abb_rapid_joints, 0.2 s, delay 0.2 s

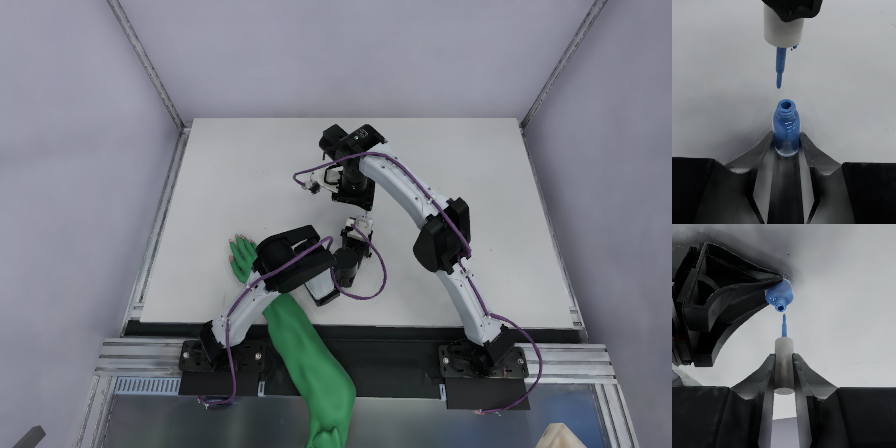R joints 40 138 141 -89 2 -42, 361 -33 130, 9 4 -100, 99 -12 9, 16. L joints -57 135 47 86 -37 -2, 355 -37 25, 94 -33 -3, -33 -94 0, 20. Camera -164 13 945, 50 3 -87, 2 -100 -2
T_ROB_R: MoveAbsJ [40.4,138.2,140.8,-88.6,1.7,-42.5], vmax, fine, tool0;
T_ROB_R: g_MoveTo 15.5;
T_ROB_L: MoveAbsJ [-56.7,134.8,46.6,86.3,-37.3,-2.4], vmax, fine, tool0;
T_ROB_L: g_MoveTo 20.4;

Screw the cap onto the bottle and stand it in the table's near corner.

T_ROB_R: MoveAbsJ [40.3,139.9,141.8,-89.9,1.5,-42.6], vmax, fine, tool0;
T_ROB_R: g_MoveTo 0.0;
T_ROB_L: g_MoveTo 0.0;
